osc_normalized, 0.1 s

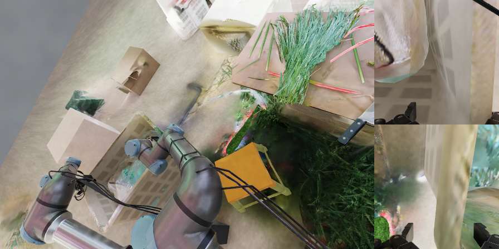R 382 547 323, 35 17 -92, 40 86 31, 87. L 41 1168 324, 7 11 -99, -87 50 0, 87. Camera 158 -208 1134, 31 61 -73, 24 -79 -56

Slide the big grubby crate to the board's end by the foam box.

[-0.003, 0.004, 0.002, 0.000, 0.000, 0.000, -0.99, 0.003, 0.004, 0.004, 0.000, 0.000, 0.000, -1.00]
